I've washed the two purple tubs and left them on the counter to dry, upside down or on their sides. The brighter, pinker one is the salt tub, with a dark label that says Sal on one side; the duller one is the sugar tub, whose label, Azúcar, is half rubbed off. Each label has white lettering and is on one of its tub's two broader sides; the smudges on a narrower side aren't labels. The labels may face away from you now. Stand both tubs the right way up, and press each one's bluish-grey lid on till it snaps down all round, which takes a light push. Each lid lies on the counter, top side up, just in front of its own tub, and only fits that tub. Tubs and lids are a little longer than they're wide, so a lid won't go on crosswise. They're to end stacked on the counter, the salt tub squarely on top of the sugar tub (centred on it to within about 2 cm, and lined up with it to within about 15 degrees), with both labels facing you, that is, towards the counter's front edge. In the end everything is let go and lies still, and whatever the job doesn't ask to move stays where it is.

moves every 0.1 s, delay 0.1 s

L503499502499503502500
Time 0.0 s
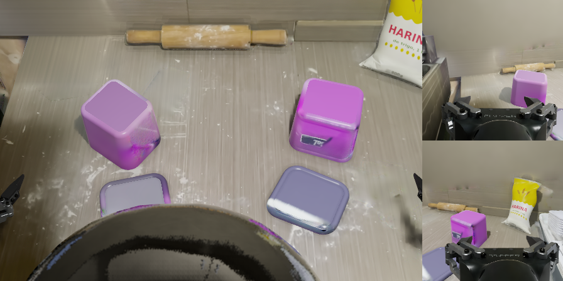C554 R586673366478527594597498524102e597683211 L414676367525528593596500474102e398680212

L506498505499506505500
L509497509499510508500e457471511
L511497511498513511500e446461516
L510499511497514512500
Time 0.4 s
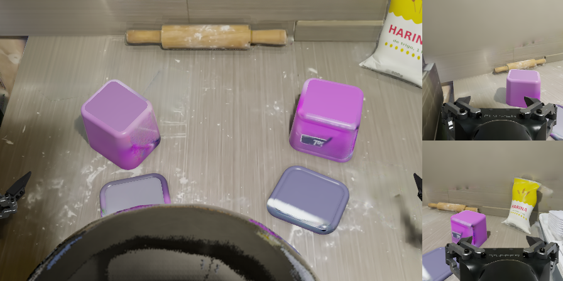C554 R586673366478527594597498524102e597683211 L419674370535533588591511460102e386672217

L512498512497515511500
L511497513497515512500e458461531
L510495514498514512500e461456533
L511498512497514512500
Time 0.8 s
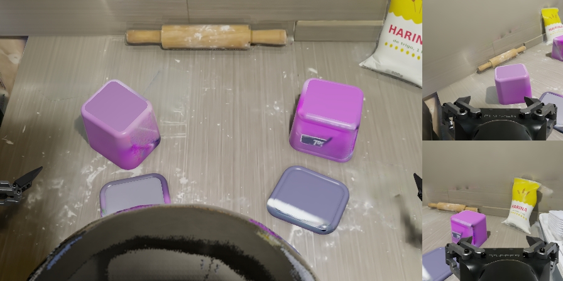C554 R586673366478527594597498524102e597683211 L425673375547543577577524440102e369657231

L511498512497514512500
L510496513498515512500
L510495514498515512500
L509496514498514512500
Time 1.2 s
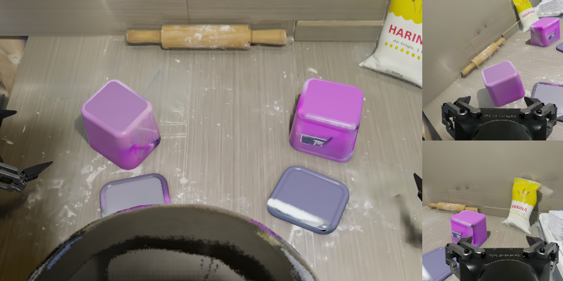C554 R586673366478527594597498524102e597683211 L431671379555554564556533424102e360641247

L511496513498514512500
L510496513498514512500
L510496514498514512500
L509497514497514512500
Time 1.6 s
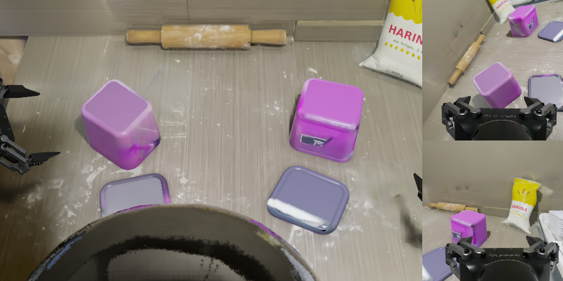C554 R586673366478527594597498524102e597683211 L437670384557566550531539413102e357625265

L510497514497514512500
L508501514496512513500
L507505513495511513500
L508505512495512514500
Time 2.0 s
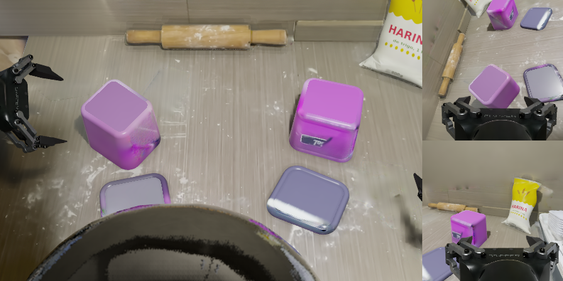C554 R586673366478527594597498524102e597683211 L442669388552578535506538408102e361608283

L507505513495511514500
L508505513495511514500e524473542
L507505513495511514500
L508504513495511514500
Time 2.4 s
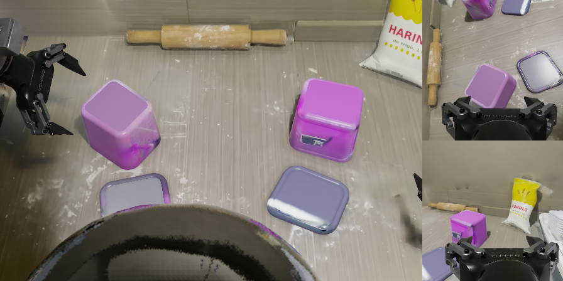C554 R586673366478527594597498524102e597683211 L447672392539590521482530406102e372595300

L508504514496511514500
L508504514496512514500
L508505513495512514500
L504502509497506508500
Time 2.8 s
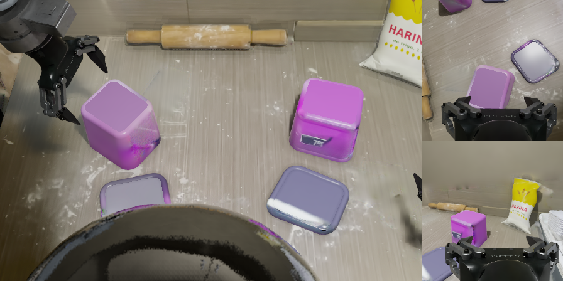C554 R586673366478527594597498524102e597683211 L451674397522597510459518411102e386586314

L503502508498504507500
L503503508497506509500e531485518
L507503507497508509500e535483519
L500500506499503505500
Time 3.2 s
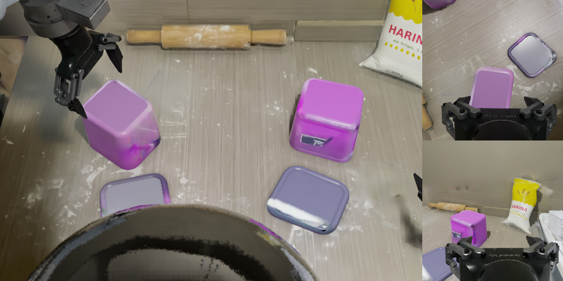C554 R586673366478527594597498524102e597683211 L453675399511599504449509414102e397582321

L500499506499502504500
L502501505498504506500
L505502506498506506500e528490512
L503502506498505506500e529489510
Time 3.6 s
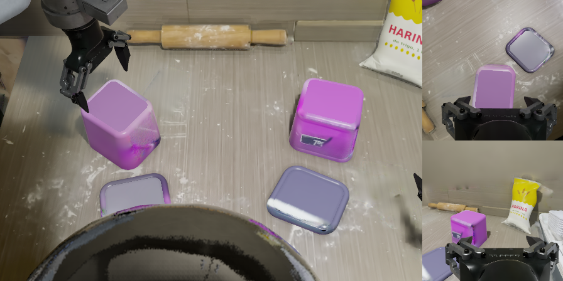C554 R586673366478527594597498524102e597683211 L455676401504600501444503417102e406579325

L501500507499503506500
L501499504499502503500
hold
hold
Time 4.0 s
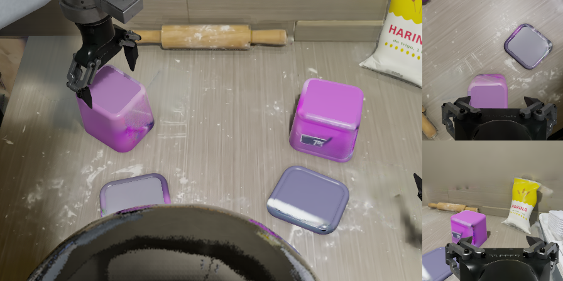C554 R586673366478527594597498524102e597683211 L455676403499600501441500419102e413577327

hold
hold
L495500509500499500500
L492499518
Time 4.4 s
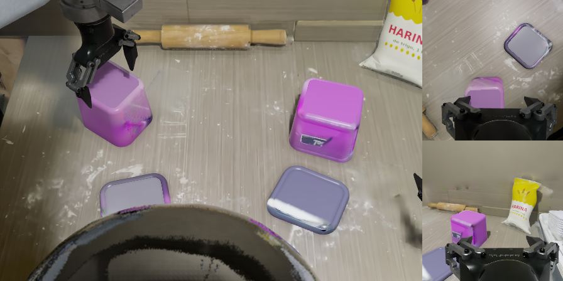C554 R586673366478527594597498524102e598682211 L455676404499600500441500419102e414578328

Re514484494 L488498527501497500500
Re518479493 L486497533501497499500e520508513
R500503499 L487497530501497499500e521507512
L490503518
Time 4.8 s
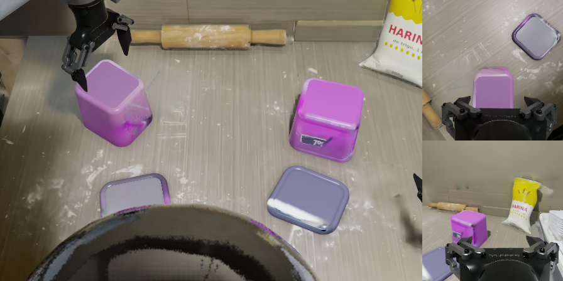C554 R586673366477527593597498524102e601678209 L451675415500600501443500418102e418581332

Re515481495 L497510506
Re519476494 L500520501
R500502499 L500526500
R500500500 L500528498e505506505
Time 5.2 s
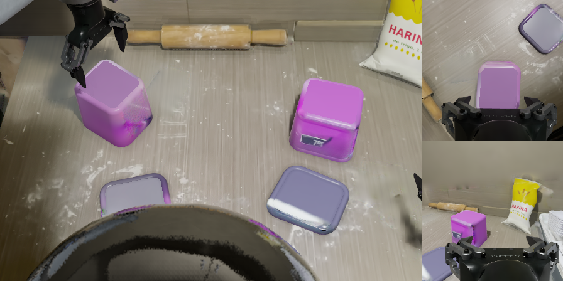C554 R586673366477527594597498524102e604674208 L450682417500600502444501417102e420583334

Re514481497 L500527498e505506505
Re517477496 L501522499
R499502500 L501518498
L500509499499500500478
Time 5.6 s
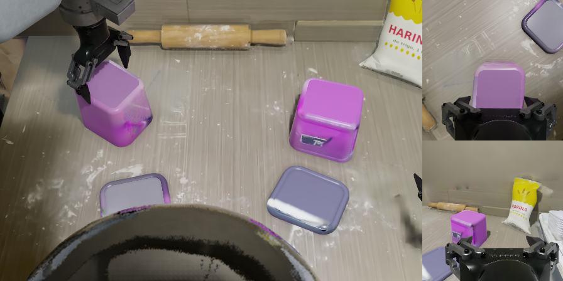C554 R586673366477527594597498524102e607671207 L450691416500600501444501417102e421586336

L500503500500500500478
L501501501500500500482
L501501501500500500482
L501501501500500500482
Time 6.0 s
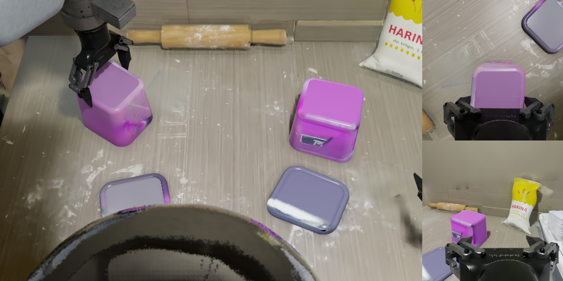C554 R586673366478527594597498524102e608669207 L450692416500600501444500417098e421586336

R495497500500497498500 L500493500502501499490
R490494499500493496500 L500484499503501498490
R483489499501488493491e525475510 L507474495506503494490
R479486500501486491491e530470515 L515467494509504492490
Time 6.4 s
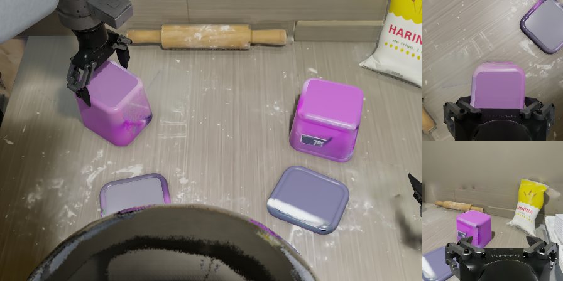C554 R582670366470528591594493533100e613665210 L450687415504600505443506418098e417583332

R477488500500486491488 L523471487510505491490
R479488500500487491492 L529478483511505490490
R486491500500490493500 L524485483508505492490
R486489501501490494493 L525486483508505493490
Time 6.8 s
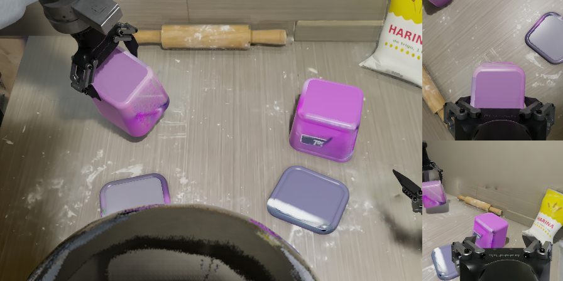C554 R572665366457533584585483551088e623656216 L459679410517597517440524424098e406575322

R483488501501488493494e520478520 L529483485510505491490
R485488501501490493500e518478519 L527483485509505492490
R485491500500490493493 L527484485509504492490
R482490500500488493494 L530482484510505491490
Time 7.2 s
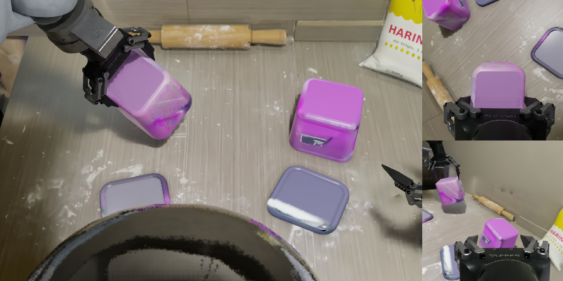C554 R565661366447537576573475563081e629649224 L469674404530591528440541431098e397573314

R485489501501490493500 L526483485509505492490
R485488501501490493493 L526484485509505492490
R482487501501487493494 L529482485511505491490
R485488502501490494500 L526483486509504492490
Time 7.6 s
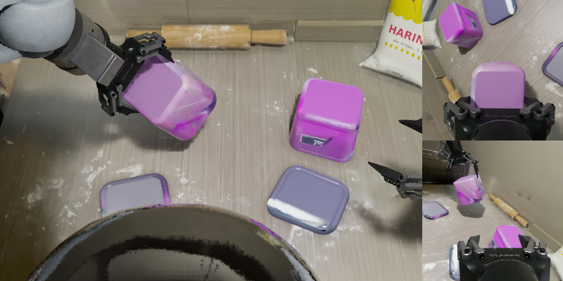C554 R558657365438543566558468575072e635642233 L479668398543582538442557442098e389574308

R485490503500489494493 L527484485510505491490
R481491502499486494493 L529482486512505489490
R488492504500490496495 L523486487508504492490
R488496506499489498493 L517489488509505491490
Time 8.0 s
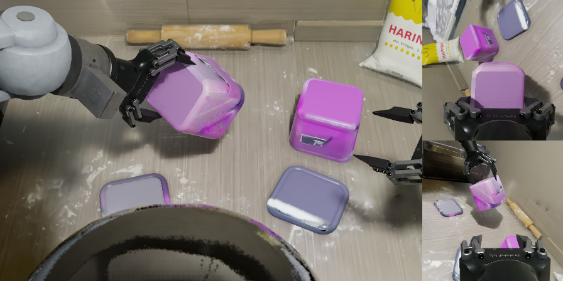C554 R551654366432548555543465583066e639631246 L489664392555571544447570453098e382579303

R483499507497484499494 L516487492513506488490
R483503510495482499490 L512495489512506486490
R485506511494483499493 L509498489511506486490
R485506511494483499490 L506498492511506486490
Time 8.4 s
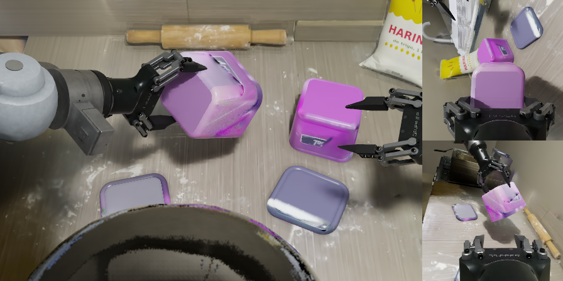C554 R543653369420550533520470593055e640618263 L493662389570551550459586471098e374588299

R484506511494483499493 L507497493512506486490
R485506512494483499490 L506498494512505486490
R485506512494483499493 L506498494511506486490
R485505513495484499490 L505498495511506486490
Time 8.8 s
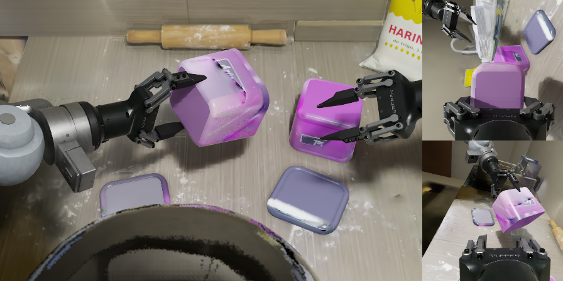C554 R535655372415552506494478597044e634605285 L496661385584526548476596490098e369598299

R486504511496486500493 L502498499510504488490
R490503509497490500495 L501498500507502491490
R493503508497492499493 L502496500507502492490
R493501506498493500494 L503495500507503493490
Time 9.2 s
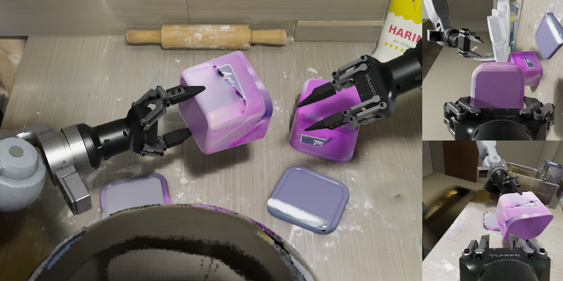C554 R531656375415552488476484596036e626601302 L497662384589508546490599502098e369605302

R492501506499494500500 L502496501506503494490
R494501505498494500500 L502495501506502493490
R496500504499496500500 L502495501504501495490
R497501504500498500500 L503496500507503493490
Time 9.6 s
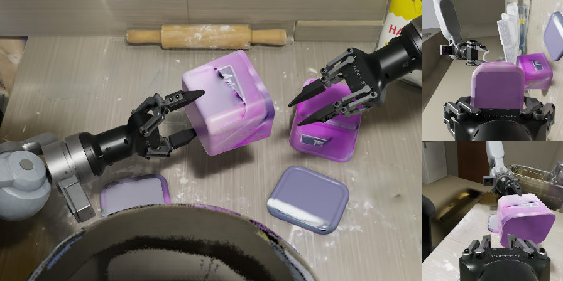C554 R528657376417551480469486594032e621601309 L498663383590499543498600507098e372609307

R497500502499497500500 L506492499511505488490
R497500501 L503499501507503492490
L499498504503500497490
Re498495500 L499493503
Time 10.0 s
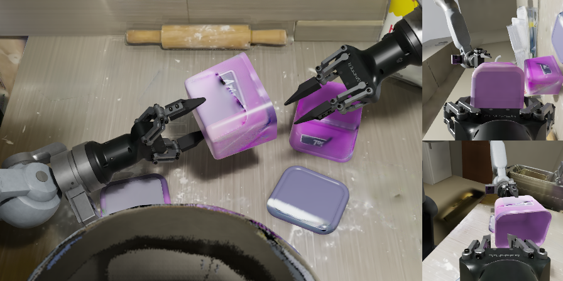C554 R527657377417551478466487593032e619601312 L500663382591486538509598516098e374613312

Re498495500 L501493501
L501493501
L501493501
L501495501
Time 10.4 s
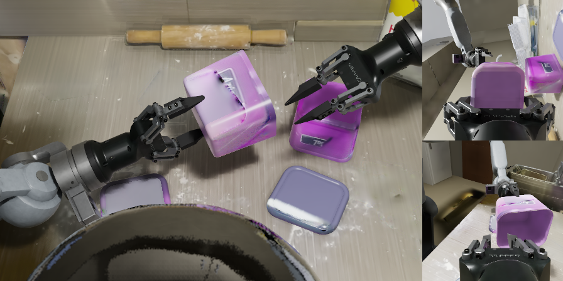C554 R528657377417551477466487593032e618600312 L500662382591485538509598517098e375613312

L500496501
L500497501
hold
hold
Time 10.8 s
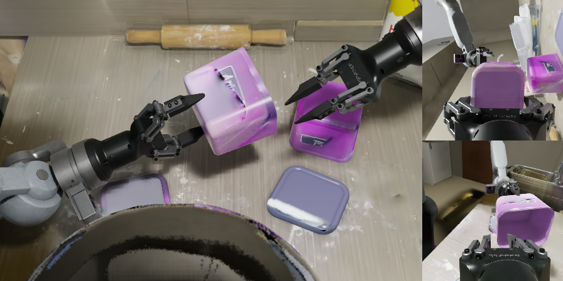C554 R528657377417551477466487593032e618600312 L500661383591484538510598517098e375613313

hold
R495504498
R490508497501500501500
R483513492
R479517490
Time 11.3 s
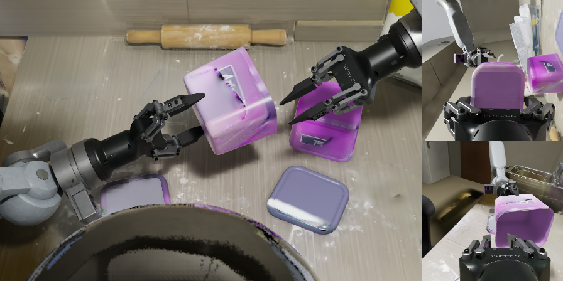C554 R524659377416551479468484593032e618600312 L500661383591484538510598517098e375613312

R480515489
R484513491
R492508494500499500467
R497505496500499500467
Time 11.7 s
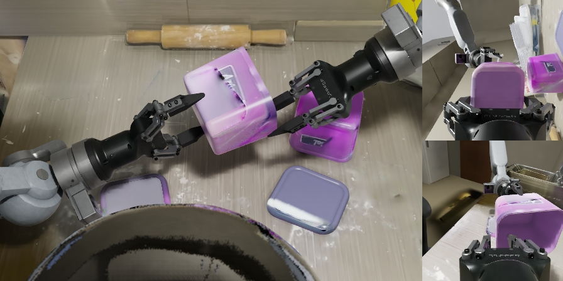C554 R517663375417551478467485593020e617601314 L500661383591484538510598517098e375613312

R500502498500500500479
hold
hold
hold
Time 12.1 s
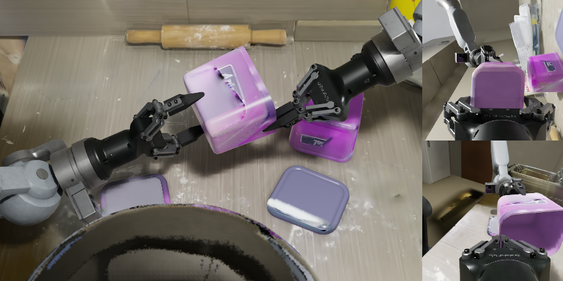C554 R517663374417551478466484593003e617601314 L500661383591484539510598517098e375613312

L500500499500500500514
hold
hold
hold
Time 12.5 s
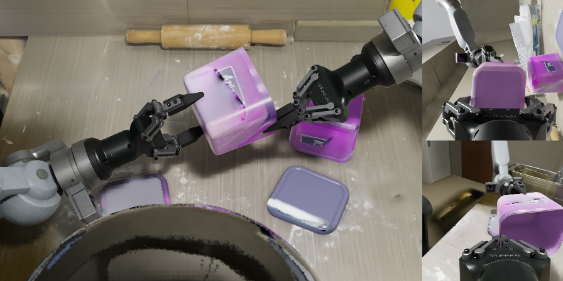C554 R517664374417551478466484593003e617601314 L500661383591484538510598517101e374613312

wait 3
L492503496
L485504493
L475506490
R500499501e496494502 L470507487
